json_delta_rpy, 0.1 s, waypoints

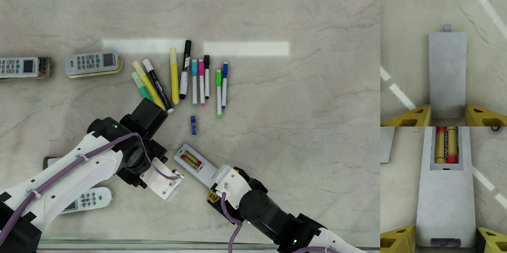R 186 -58 13, 48 57 -67, 77 -64 0, 44. L 215 92 13, -17 -22 -96, -79 62 0, 25. Camera 151 -1 847, 20 1 -98, 0 -100 -1

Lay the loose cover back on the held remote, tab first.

{"right": {"position": {"x": 0.3, "y": 0.5, "z": 0.7}, "rotation": {"roll": -0.3, "pitch": 0.0, "yaw": -0.3}, "grip": 0.36}, "left": {"position": {"x": 1.7, "y": 0.0, "z": 24.7}, "rotation": {"roll": 1.4, "pitch": -0.6, "yaw": 0.3}, "grip": 0.21}}
